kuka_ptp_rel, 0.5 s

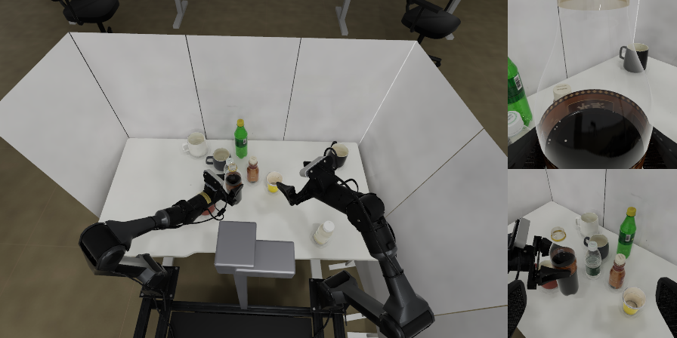R joints 29 55 -78 15 56 -16, 221 -128 463, 63 63 -46, 71 -71 -1, 99. L joints -39 77 -34 -1 -23 3, 313 60 247, 74 -60 -30, -63 -78 -1, 62. Camera -172 -34 1083, 55 3 -84, 7 -100 2

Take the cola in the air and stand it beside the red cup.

R: PTP_REL {A1 -0.04, A2 0.09, A3 0.13, A4 0.33, A5 -0.16, A6 -0.26}
R: GRIP(99.8)
L: PTP_REL {A1 3.54, A2 7.48, A3 7.92, A4 0.01, A5 -15.61, A6 -0.24}
L: GRIP(21.2)
